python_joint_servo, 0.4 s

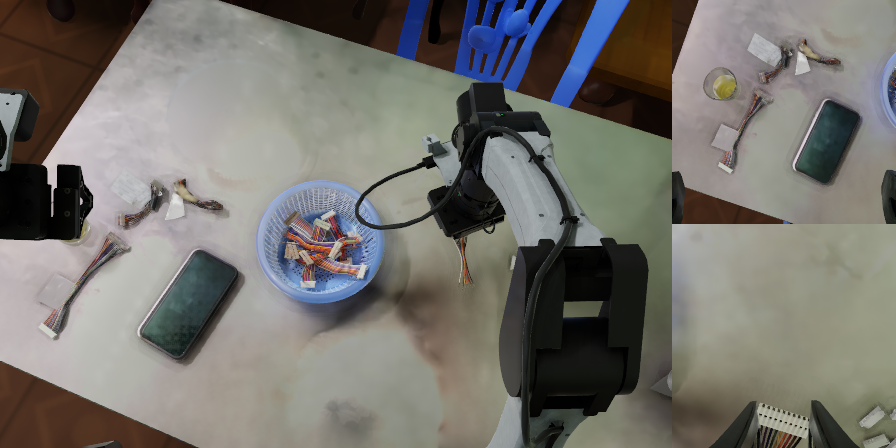R joints 4 112 84 -60 -1 -21, 371 -202 73, 3 2 -100, 41 -91 -1, 26. L joints 13 76 98 -85 7 12, 268 273 319, 46 -1 -89, 0 -100 2, 98. Camera 0 -42 872, 42 2 -91, 4 -100 0
right.servo_j([0.067, 1.955, 1.467, -1.050, -0.017, -0.360])
right.gripper.move(0.026)
left.servo_j([0.235, 1.327, 1.707, -1.483, 0.121, 0.202])
left.gripper.move(0.098)

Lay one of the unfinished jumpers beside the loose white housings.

right.servo_j([-0.087, 1.879, 1.394, -1.001, -0.010, -0.453])
right.gripper.move(0.021)
